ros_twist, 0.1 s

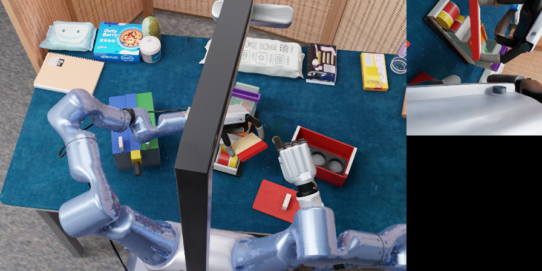R 318 -162 243, 61 47 -64, 48 42 77, 33, tips -23 78 134, -28 130 133, -29 83 76, -47 87 73, -63 88 64. L 347 -69 194, -63 -57 -52, 62 -78 9, 82, tips 33 59 138, 38 159 134, 36 85 76, 53 87 71, 71 91 66. Camera -339 -48 1463, 48 7 -87, 15 -99 0

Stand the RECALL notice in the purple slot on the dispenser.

right_twist: {linear: {x: 0.005, y: 0.029, z: 0.007}, angular: {x: -0.02, y: -0.07, z: 0.01}}
right_gripper: {position: 0.031}
right_thumb: {thumb_x: 0.000, thumb_y: 0.000, thumb_z: 0.000}
right_index: {index_x: 0.000, index_y: 0.000, index_z: 0.000}
right_middle: {middle_x: 0.000, middle_y: 0.000, middle_z: 0.000}
right_ring: {ring_x: 0.000, ring_y: 0.000, ring_z: 0.000}
right_little: {little_x: 0.000, little_y: 0.000, little_z: 0.000}
left_twist: {linear: {x: 0.015, y: -0.029, z: 0.023}, angular: {x: -0.02, y: 0.07, z: 0.06}}
left_gripper: {position: 0.060}
left_thumb: {thumb_x: 0.000, thumb_y: 0.000, thumb_z: 0.000}
left_index: {index_x: 0.000, index_y: 0.000, index_z: 0.000}
left_middle: {middle_x: 0.000, middle_y: 0.000, middle_z: 0.000}
left_ring: {ring_x: 0.000, ring_y: 0.000, ring_z: 0.000}
left_little: {little_x: 0.000, little_y: 0.000, little_z: 0.000}
